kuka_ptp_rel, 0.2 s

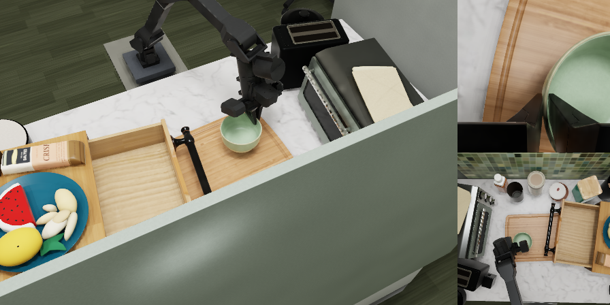R joints 23 120 100 -49 9 5, 457 162 91, 37 -2 -93, 26 -96 12, 4. Camera 1192 -282 1086, -54 26 -80, 44 90 0

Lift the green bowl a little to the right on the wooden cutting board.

PTP_REL {A1 -0.94, A2 -0.37, A3 -0.59, A4 0.34, A5 -0.29, A6 -0.84}
GRIP(0.0)
